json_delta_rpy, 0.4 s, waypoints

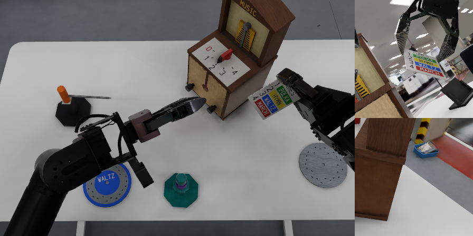R 554 -261 178, 75 25 -62, -39 -58 -71, 83. L 499 -49 216, 46 -89 2, 52 25 -82, 26. Camera 139 -4 858, 44 1 -90, 0 -100 -1

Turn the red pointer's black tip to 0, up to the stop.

{"right": {"position": {"x": 40.0, "y": -83.2, "z": -17.8}, "rotation": {"roll": -21.4, "pitch": 1.3, "yaw": 2.7}, "grip": 0.45}, "left": {"position": {"x": 36.4, "y": -24.6, "z": 1.9}, "rotation": {"roll": -8.2, "pitch": 22.7, "yaw": 7.6}}}
